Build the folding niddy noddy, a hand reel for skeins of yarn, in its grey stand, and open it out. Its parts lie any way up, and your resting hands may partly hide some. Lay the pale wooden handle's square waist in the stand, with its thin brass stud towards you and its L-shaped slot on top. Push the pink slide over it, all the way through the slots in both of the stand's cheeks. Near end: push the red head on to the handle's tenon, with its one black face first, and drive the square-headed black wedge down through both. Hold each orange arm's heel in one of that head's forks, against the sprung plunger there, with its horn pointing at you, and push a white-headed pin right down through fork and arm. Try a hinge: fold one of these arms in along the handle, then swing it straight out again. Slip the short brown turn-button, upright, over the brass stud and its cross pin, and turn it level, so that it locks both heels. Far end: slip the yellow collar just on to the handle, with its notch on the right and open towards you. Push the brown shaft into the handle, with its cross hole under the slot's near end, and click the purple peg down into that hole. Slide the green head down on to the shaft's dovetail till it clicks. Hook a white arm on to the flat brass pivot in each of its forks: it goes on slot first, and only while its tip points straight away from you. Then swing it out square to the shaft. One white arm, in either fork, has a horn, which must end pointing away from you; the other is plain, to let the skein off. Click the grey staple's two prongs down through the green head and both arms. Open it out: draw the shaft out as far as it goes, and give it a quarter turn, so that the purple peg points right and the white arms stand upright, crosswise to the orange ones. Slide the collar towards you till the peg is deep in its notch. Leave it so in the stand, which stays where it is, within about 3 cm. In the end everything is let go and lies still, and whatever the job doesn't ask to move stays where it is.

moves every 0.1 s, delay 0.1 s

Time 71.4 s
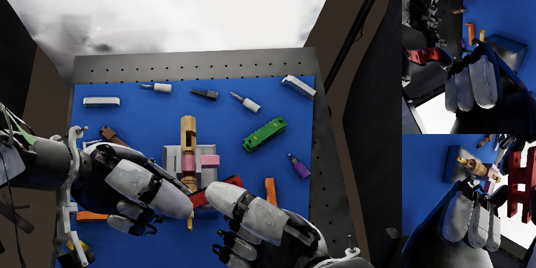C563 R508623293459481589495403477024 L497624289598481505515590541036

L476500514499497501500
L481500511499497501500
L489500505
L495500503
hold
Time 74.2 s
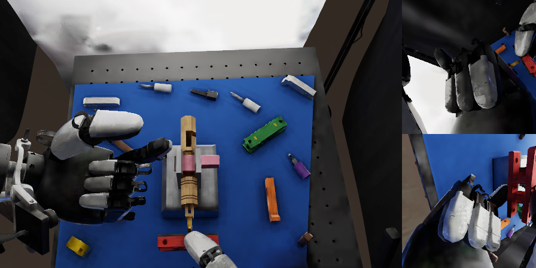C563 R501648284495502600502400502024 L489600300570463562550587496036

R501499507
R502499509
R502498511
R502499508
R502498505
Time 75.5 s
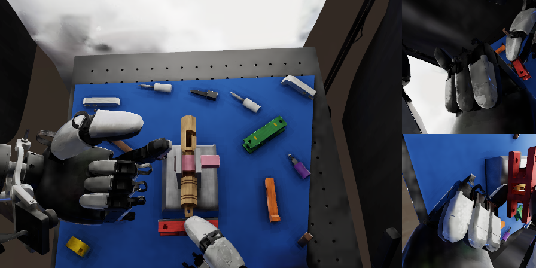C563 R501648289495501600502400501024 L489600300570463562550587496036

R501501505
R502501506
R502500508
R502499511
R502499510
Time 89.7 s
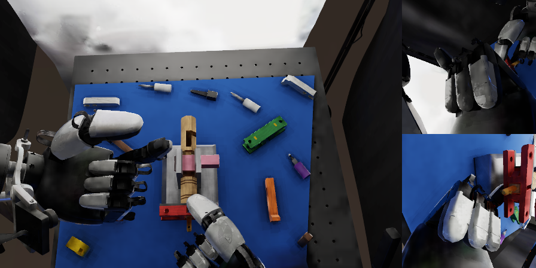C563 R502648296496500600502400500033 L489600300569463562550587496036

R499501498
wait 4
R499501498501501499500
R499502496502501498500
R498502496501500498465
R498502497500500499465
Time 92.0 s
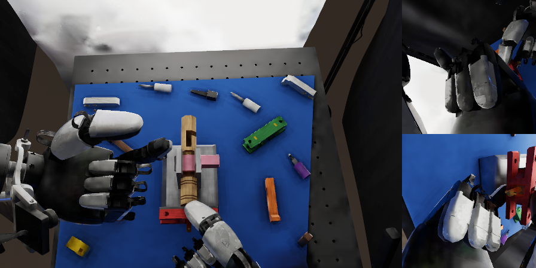C563 R501649294496502600502400502024 L489600300569463562550587496036

R502498505
R502498505
R501498504
R501498504
R501498504
R501498503
R501498503
R501498503
R501498503
R501498503
R501498503
R501498503
R501499503
R501498503
R500499503
R500500502502500500490
R500499503503500501490
R500499504503501501490
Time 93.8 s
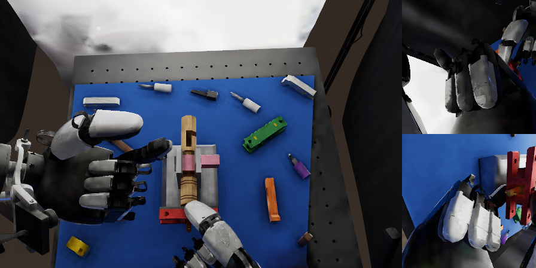C563 R501649294496501600502400501024 L489600300569463562550587496036

R502498503
R503498502502500500490
R502499503
R500500503
R502499504
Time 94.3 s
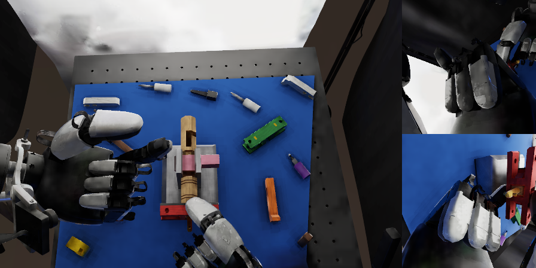C563 R501648296496499600503400499024 L489600300569463562550587496036

R504497506
R504496506
R504496505
R504497505
R503497505
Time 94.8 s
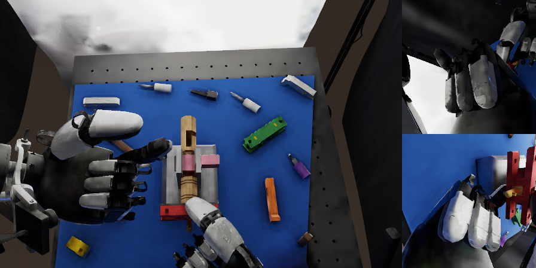C563 R501649296495501600503400501024 L489600300569463562550587496036

R504497505
R504497505
R503497505
R503497505
R504497505
R504497505
R503497505
R503497505
R503497505
R501499502
R500501499
R500501499502502499520
R500500499501501499520
R500500500501500499515
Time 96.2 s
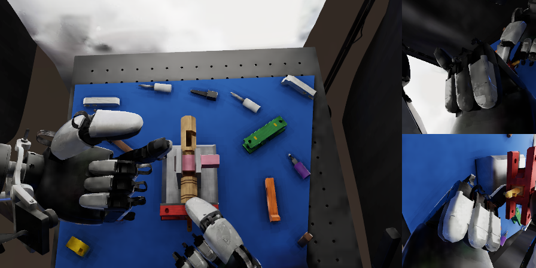C563 R501648296497498600503400499026 L489600300569463562550587496036

R499502496499499499509
R497504492498499500507
R497504491497499500505
R497504492498498499505
R498503494
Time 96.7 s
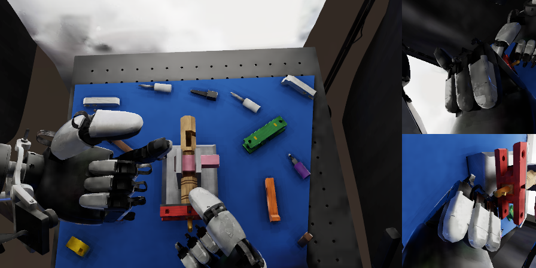C563 R502647298498496600502400496032 L489600300569463562550587496036

R499502496
R498501498
R499501499
hold
hold
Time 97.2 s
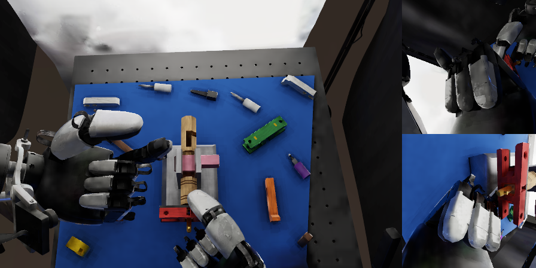C563 R502647298498496600502400496033 L489600300569463562550587496036

hold
R507500488
R514499477
R518503472500496494500
R519505475502491488500
R521506489506487480500
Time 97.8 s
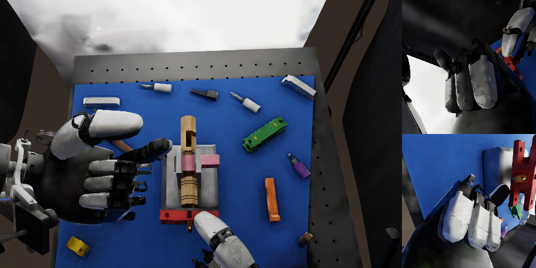C563 R505648289492497600498400497033 L489600300569463562550587496036

R522507500509485474500
R524500511511486471500
R526494516513488471500
R528485523516490472500
R527478528518490473500
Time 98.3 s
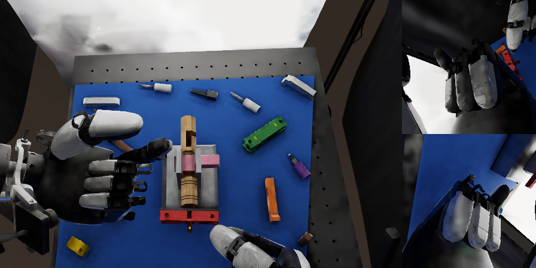C563 R514650288461492592458413474033 L489600300569463562550587496036

R524470538520492473500
R522465547522493474500
R509471558520490474496
R499480565517489473500
R491494569510488474500
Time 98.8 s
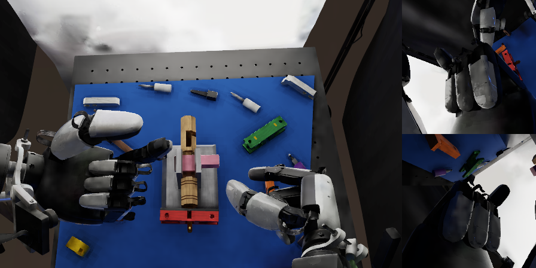C563 R520640307436491576434455440033 L489600300569463562550587496036

R485507569503486473500
R482517563497485473500
R482521559495486474500
R483521553492485475500
R482521548491484475500
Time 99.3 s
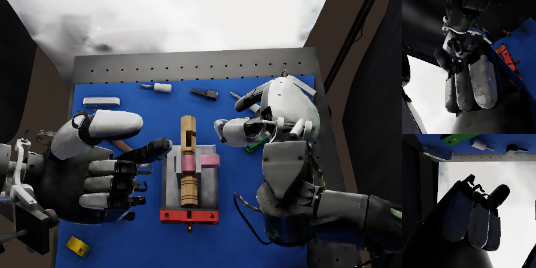C563 R515647336423530556439489421033 L489600300569463562550587496036

R483516545492482476500
R483514541492482477500
R484510535493483481500
R485507530495485484500
R487508520497488489500
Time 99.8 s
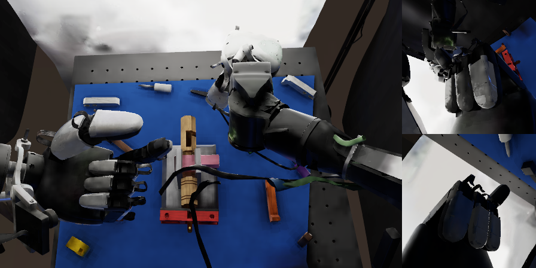C563 R512656355433570526464499407033 L489600300569463562550587496036

R490510513498492493500
R494507506498496497500
R495503503
R498500501
hold
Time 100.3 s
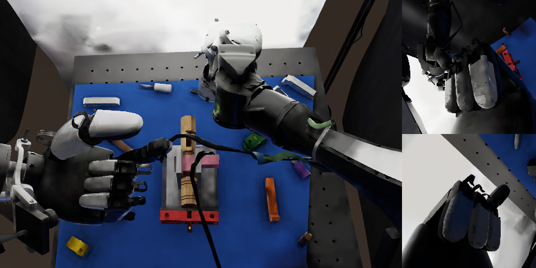C563 R508658359438576517473500404033 L489600300569463562550587496036

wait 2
R501509501
R501519500
R501523499
R501523497
R499518498
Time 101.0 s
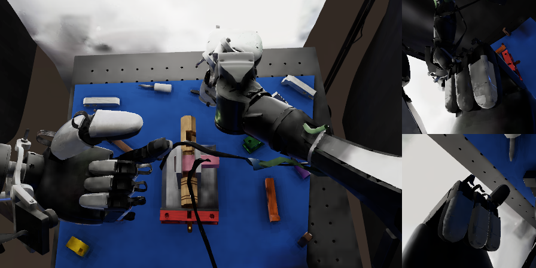C563 R509664359437576517473499404033 L489600300569463562550587496036

R499514499
R499508500500500499469
R500504500500500499469
R499501500501500500483
R500500500501500500494
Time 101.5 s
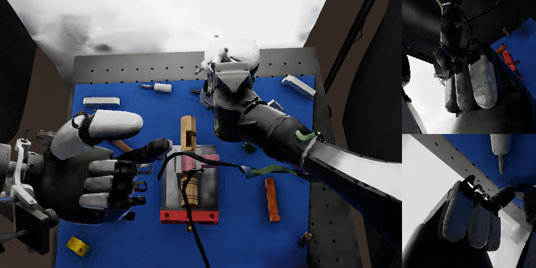C563 R508668359437576517473499404011 L489600300569463562550587496036

R501501499500500499494
R501501500500500499494
R501487500
R501474500
R500470501
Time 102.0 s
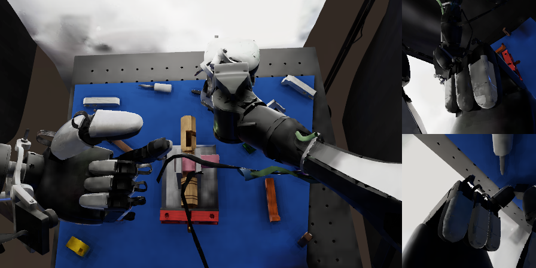C563 R508667358439577516473499404011 L489600300569463562550587496037

R502469504
R505482504
R505493502
R503498501
hold
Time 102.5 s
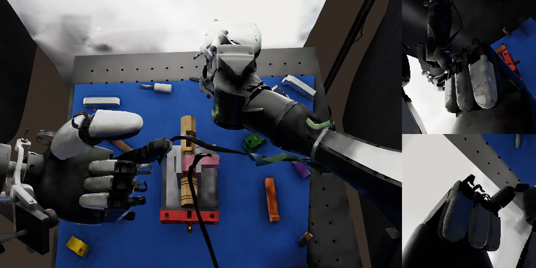C563 R508658359438576517473501404011 L489600300569463562550587496037

hold
hold
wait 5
R510497495498504501494
R520494491497508502494
R539491484497515499494
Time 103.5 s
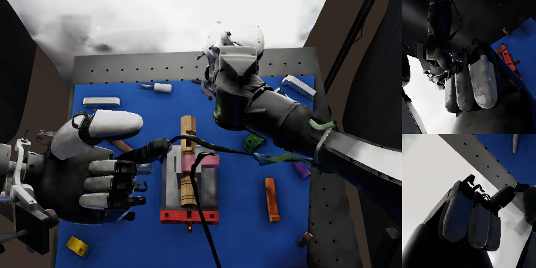C563 R510659357438576517471498404011 L489600300569463562550587496037

R553489480497520496494
R564491476500524492494
R569493474503526489494
R567498469504526492494
R564504464504526497494
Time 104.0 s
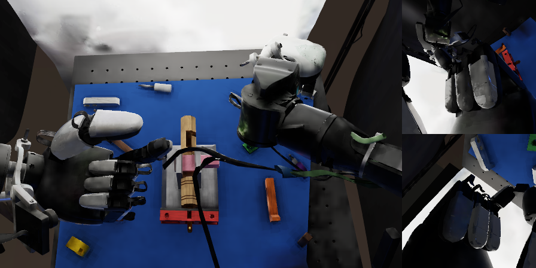C563 R535654348454580538438502421011 L489600300569463562550587496037

R556511462501521501494
R550514462499518504494
R534518472498511505494
R523520481498506504494
R511519492499503502494
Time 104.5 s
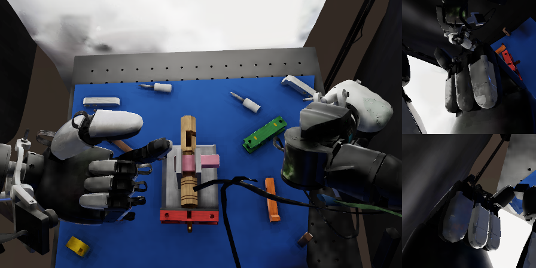C563 R555661332464578551417498444011 L489600300569463562550587496037

R503518498
R499515501
R497513500
R496508500500498500521
R497504500500498500521
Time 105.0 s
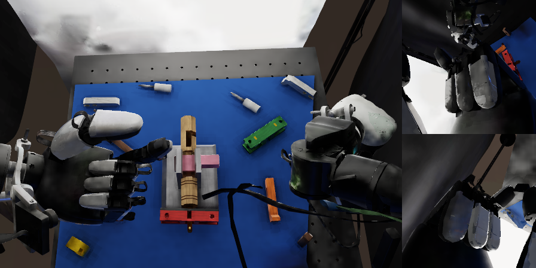C563 R558667331464578551416497445011 L489600300569463562550587496037

R497502501500499500514
R498501500500500500510
R498501500500500500507
R498501500500499500506
R498501500500499500505
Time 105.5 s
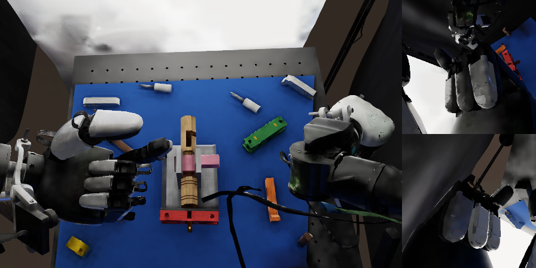C563 R558668331464578551417497445020 L489600300569463562550587496037

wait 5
R500486500
R501472499
R502470501503495496505
R506474504506490492505
R506486502509482487505
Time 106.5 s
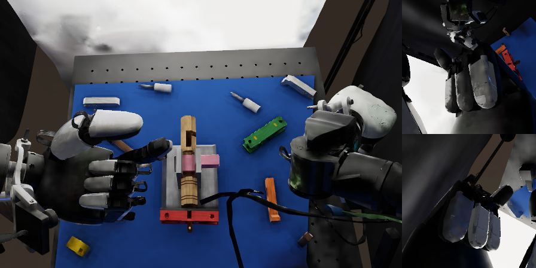C563 R557660332464578550421502439021 L489600300569463562550587496037

R505494501512477483505
R505500498512474481505
R504502495511473482505
R504502494511472482505
R505502493511472482505
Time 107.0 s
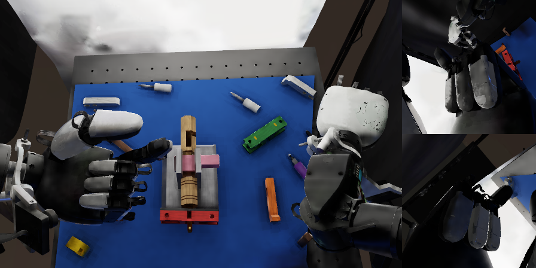C563 R557657333464577552457536417023 L489600300569463562550587496037

R507503493511472483505
R509503494510471483505
R512503496510471482505
R513503498510471482505
R515501501509471482505
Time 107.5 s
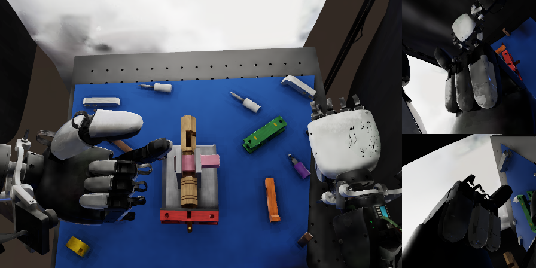C563 R555658330456577547514558419024 L489600300569463562550587496037

R516500503509470482505
R516497507510470482505
R515495509510471482505
R511493509510471483505
R507493509510471483505
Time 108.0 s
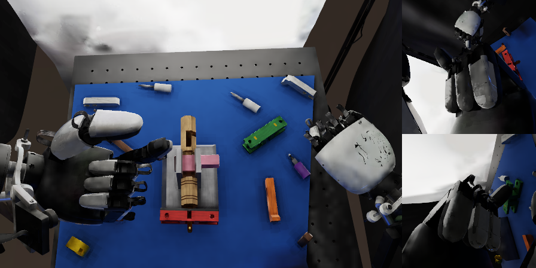C563 R557659330454582534566557451026 L489600300569463562550587496037

R506493508511471482505
R505494507511471482505
R503494506511471482500
R502496504510472482500
R501497503510472482500
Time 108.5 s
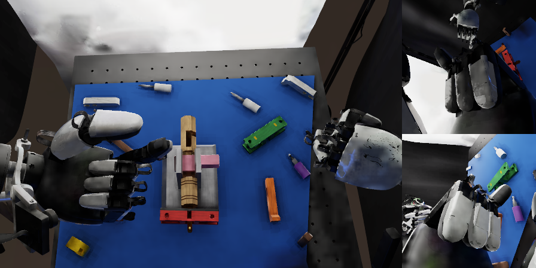C563 R559658330466590525594535501027 L489600300569463562550587496037

R501498503511472482500
R499498504510476485500
R497499504509479487500
R495498503507484491500
R494497503505489494500
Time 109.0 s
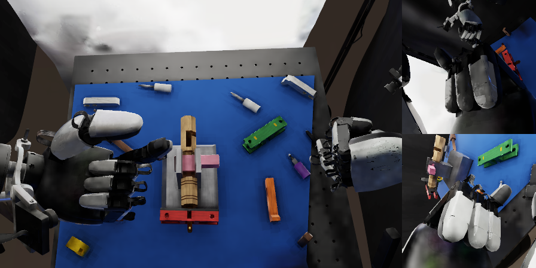C563 R559659330481594528589505544027 L489600300569463562550587496037

R495497502503494498500
R497497502
R499498501
R499498501
R499498501
